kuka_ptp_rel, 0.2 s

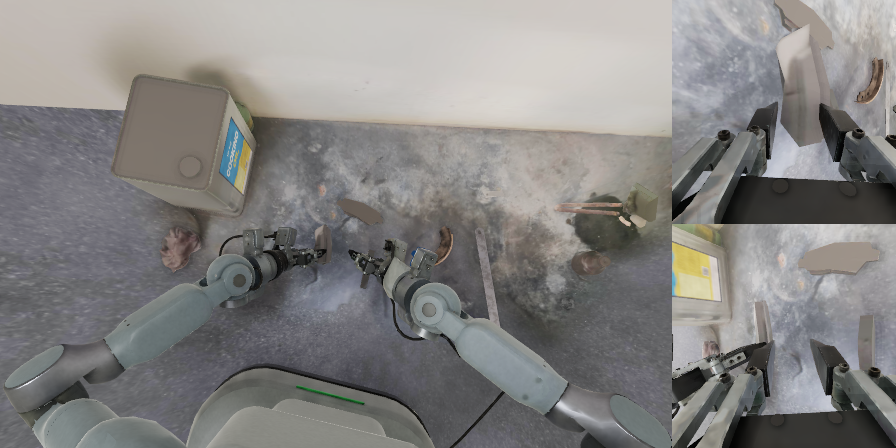R joints -29 45 -50 104 113 -11 30, 368 11 172, 28 56 -78, 1 -82 -58, 35. L joints 65 -42 11 -101 -96 24 -22, 356 109 124, 36 -50 -79, 11 -82 56, 36. Camera 280 39 1268, 13 3 -99, 22 -97 0

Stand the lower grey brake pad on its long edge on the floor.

R: PTP_REL {A1 -0.17, A2 -0.72, A3 0.74, A4 -1.13, A5 1.07, A6 -1.39, A7 -4.48}
R: GRIP(35.9)
L: PTP_REL {A1 -0.05, A2 0.27, A3 0.13, A4 0.77, A5 0.36, A6 0.82, A7 4.73}
L: GRIP(0.0)
